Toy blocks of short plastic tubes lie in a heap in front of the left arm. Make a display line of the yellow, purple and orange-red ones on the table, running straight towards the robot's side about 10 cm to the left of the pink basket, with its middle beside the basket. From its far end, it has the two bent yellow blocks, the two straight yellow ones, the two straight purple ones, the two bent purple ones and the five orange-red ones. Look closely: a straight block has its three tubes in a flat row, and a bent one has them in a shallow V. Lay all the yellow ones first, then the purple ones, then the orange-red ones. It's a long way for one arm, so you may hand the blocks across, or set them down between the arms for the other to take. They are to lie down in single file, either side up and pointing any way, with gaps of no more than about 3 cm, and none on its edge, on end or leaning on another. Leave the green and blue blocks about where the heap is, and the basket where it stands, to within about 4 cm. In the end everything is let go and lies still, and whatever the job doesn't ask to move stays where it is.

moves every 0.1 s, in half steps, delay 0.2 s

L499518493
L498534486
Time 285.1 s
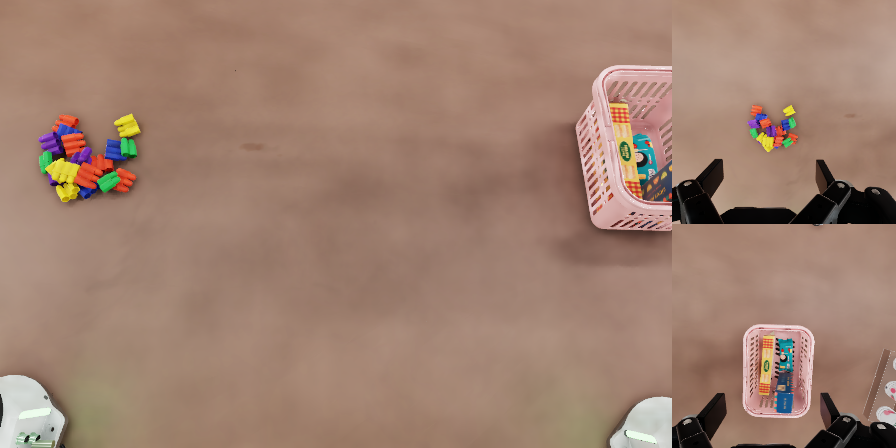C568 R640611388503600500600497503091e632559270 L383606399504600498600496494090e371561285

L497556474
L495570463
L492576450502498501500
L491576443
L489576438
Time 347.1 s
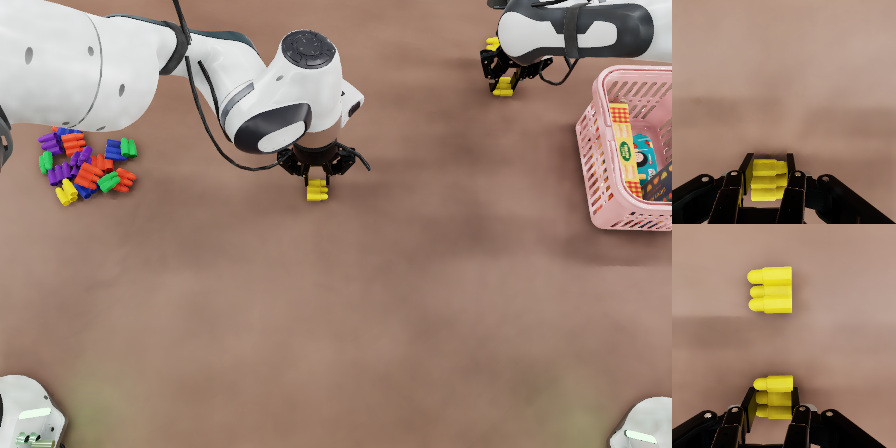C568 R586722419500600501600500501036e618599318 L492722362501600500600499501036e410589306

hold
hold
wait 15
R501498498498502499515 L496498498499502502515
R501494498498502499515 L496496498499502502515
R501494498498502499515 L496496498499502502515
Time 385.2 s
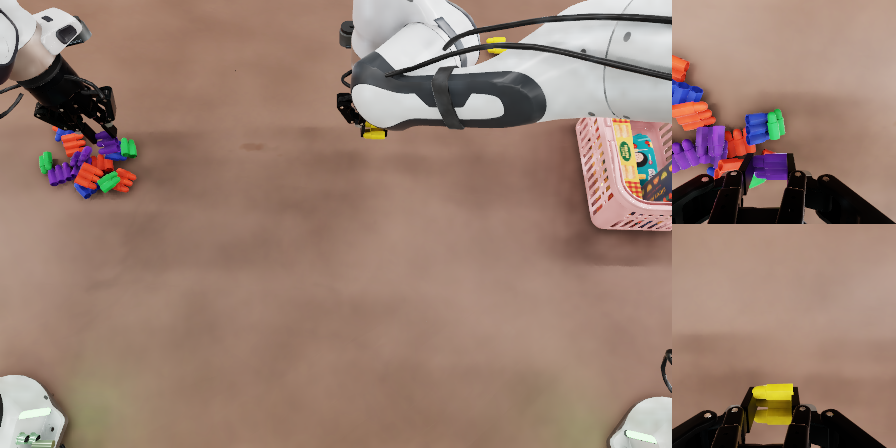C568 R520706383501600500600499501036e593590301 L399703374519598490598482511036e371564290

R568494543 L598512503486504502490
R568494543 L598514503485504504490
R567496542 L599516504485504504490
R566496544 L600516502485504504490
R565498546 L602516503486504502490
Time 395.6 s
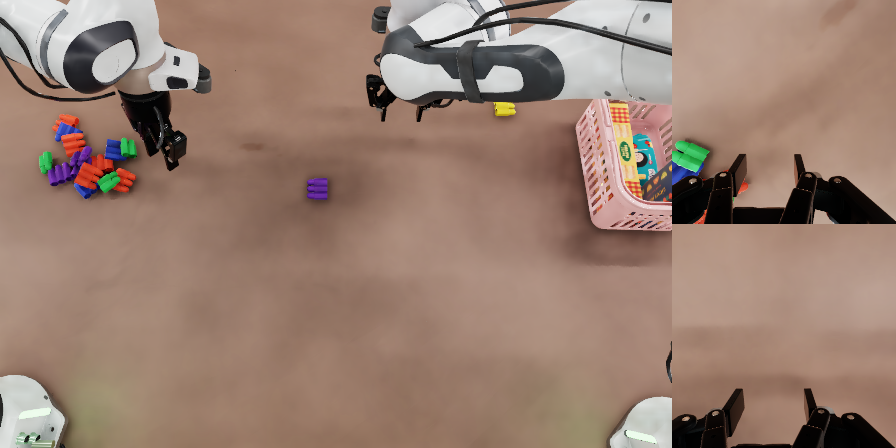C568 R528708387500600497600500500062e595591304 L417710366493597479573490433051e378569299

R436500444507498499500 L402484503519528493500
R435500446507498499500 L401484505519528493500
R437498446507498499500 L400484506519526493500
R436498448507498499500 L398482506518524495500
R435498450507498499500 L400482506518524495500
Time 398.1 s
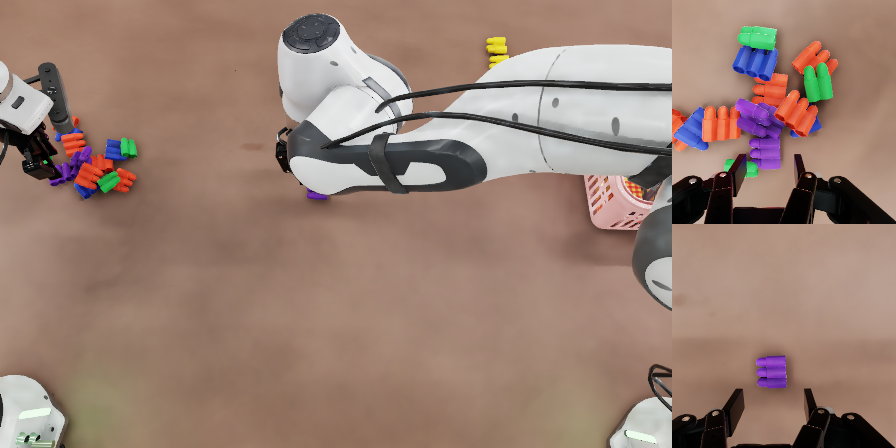C568 R493710357500600498600500499062e581594294 L370712365498600497537498407051e366561285

R492510507 L496494514506496496500
R493508506 L498494508
R497506503 L500496504
hold
L503498499
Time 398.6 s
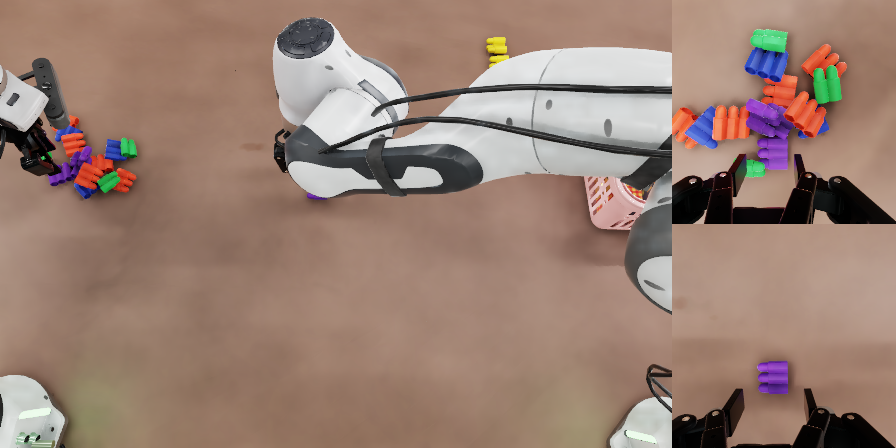C568 R492711358501600500600499501062e580595294 L369711367500600500539500408051e366561285

L503498497
L503498497
hold
hold
hold
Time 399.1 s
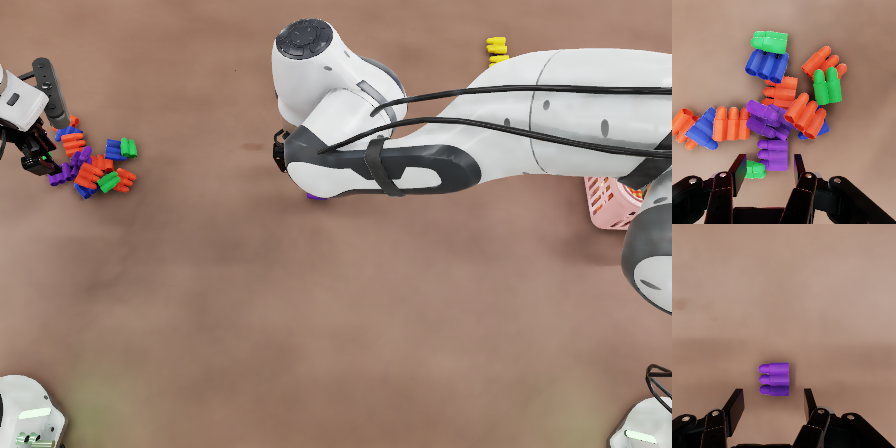C568 R492711359501600500600499501062e580595295 L370712367501600500538500408051e366561285

L498496499
hold
hold
hold
hold
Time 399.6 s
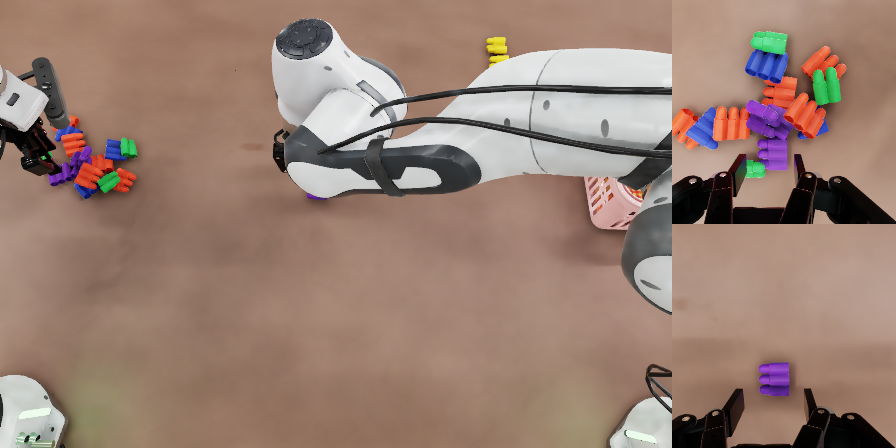C568 R492711359501600500600499501062e580595295 L370711367500600500538500408051e366561284

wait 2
R500512500502500501500 L497516505499498502500
R498526504 L497530512501498503500
R500540504504500502500 L497544512
R498552504 L498558514
R498556504 L499564513
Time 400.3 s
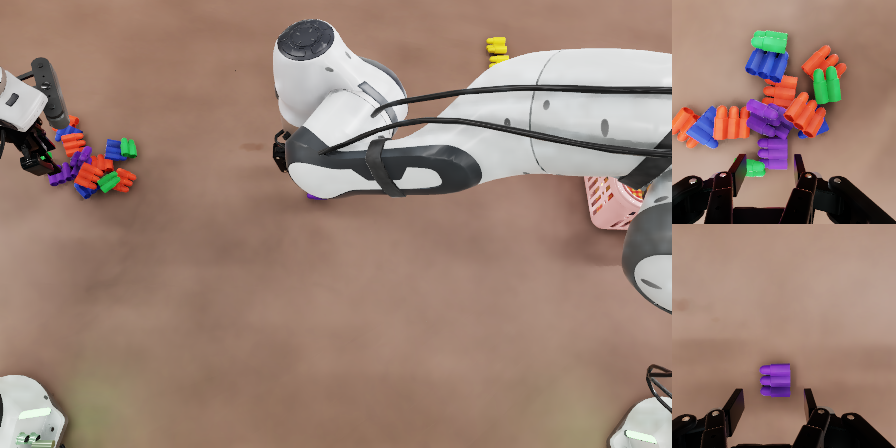C568 R492713359500600501600500501062e580596295 L369712367500600501539501408051e366562286

R497554505 L499566513
R498546504499502497500 L501558507
R499536502 L503550503497500501500
R496524505 L504536506
R494516508 L503526508
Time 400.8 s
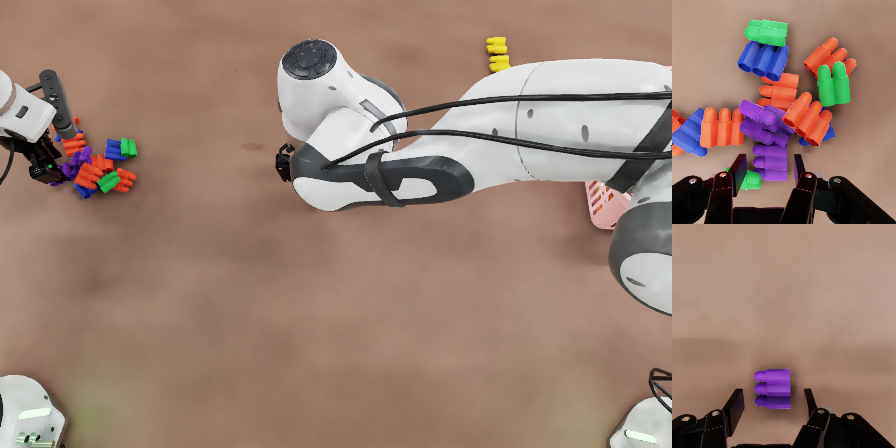C568 R492720358500600500600500501062e579598296 L369719366500600500539500408051e365564290

R491510509 L501520512
R491510509 L500518513
R491510509 L500518513
R491510509 L500518513
R492510507 L500518513
R495508506 L499516513
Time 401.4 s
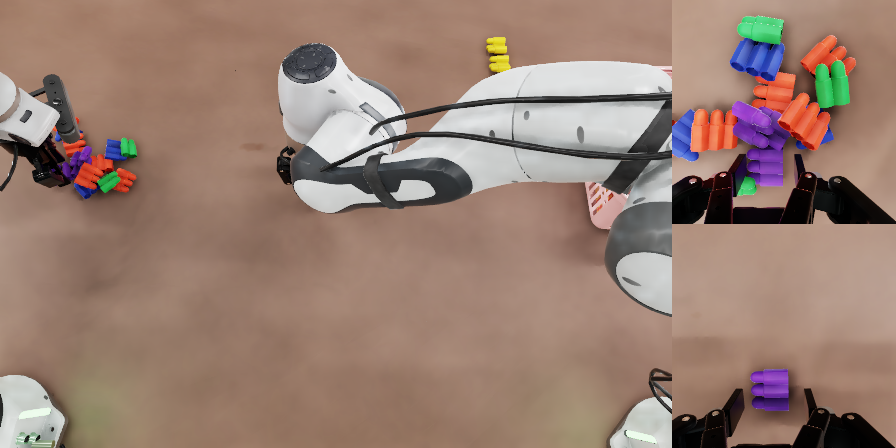C568 R492721358500600500600500501062e579600296 L370721365500600500539500408051e364565292

R497506505500500500460 L498510510500500500460
R498502504500500500460 L497506507500500500460
R501498503500500500460 L497500503500500500460
R503496499500500500460 L496496498500500500464
R503498497498500499464 L497496497500500500464
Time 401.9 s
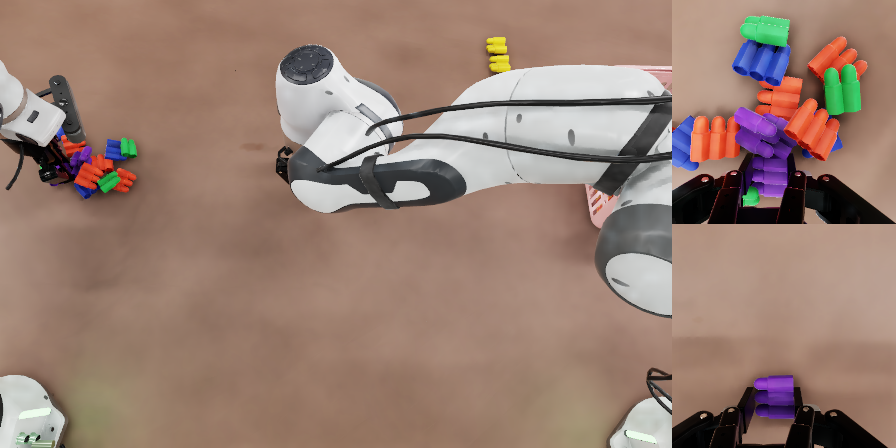C568 R491723359500600501600500500036e578601297 L370723367500600500539500408036e364566294

R503498497498500499464 L497496497500500500464
R503498497498500499464 L500496496
R503498497 L500496496
R502498496 L502496496
R503498495 L502496496
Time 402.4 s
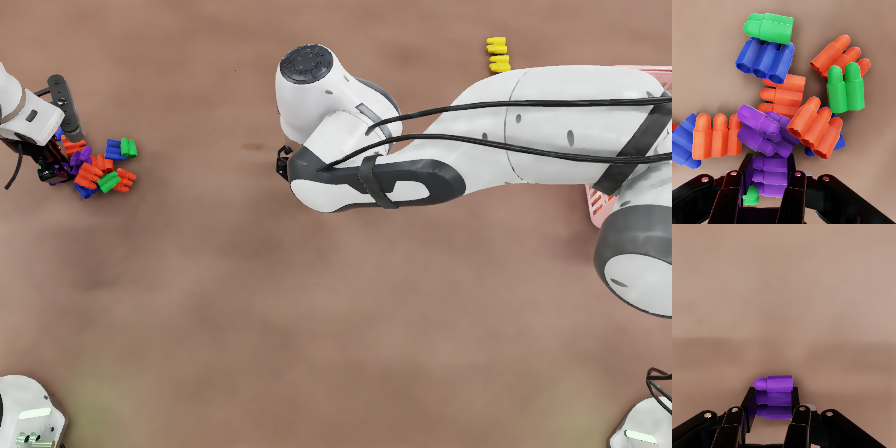C568 R491723359500600501600500500036e578601297 L370723367500600500540500408036e363566294

R503498495 L502496496
R502488496 L505492489
R502478496 L508486484
R499460497 L506466483
R500444496 L504448482
R501424494 L501420483
R503410493 L499400482
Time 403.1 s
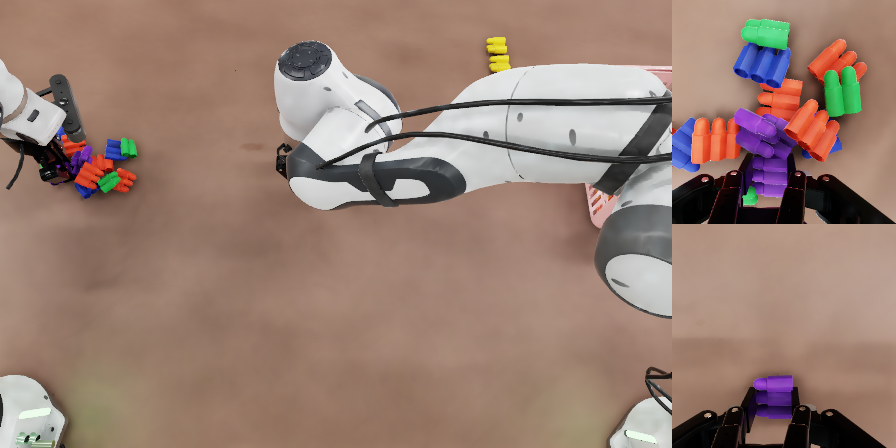C568 R491719360501600501600499500036e578599296 L371720367500600500539500408036e364564291

R502402490 L500390480
R503402488 L501388478
R502430486 L504418478
R500460485 L506450477
R501486483 L508478477
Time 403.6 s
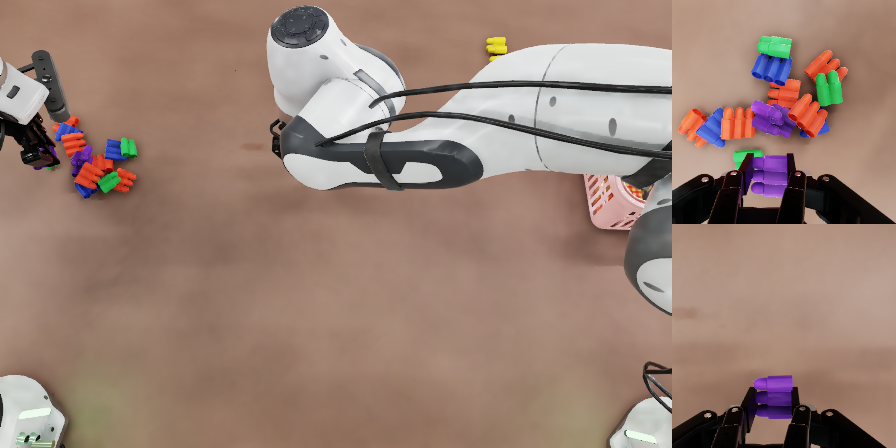C568 R491704361502600502600498500036e580594294 L370705368498600500539501408036e367560282

R501502483 L511494481498498495490
R501504483 L512498484496498494490
R500504485 L512496488499498493490
R500502487 L509494491
R502500492 L505494494
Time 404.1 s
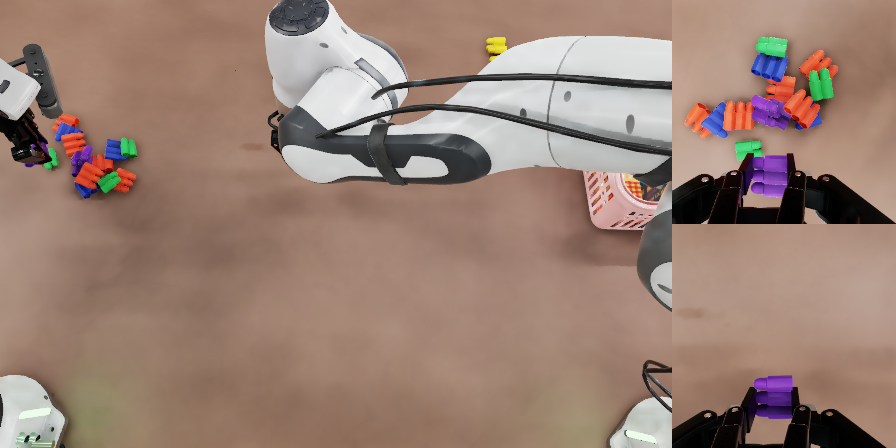C568 R491702360502600501600498500036e581592293 L370703366499600500539500408036e369558277

R502498496 L503494495
R502496501 L502494496
R503494503 L501496498
R501494503
R500496500
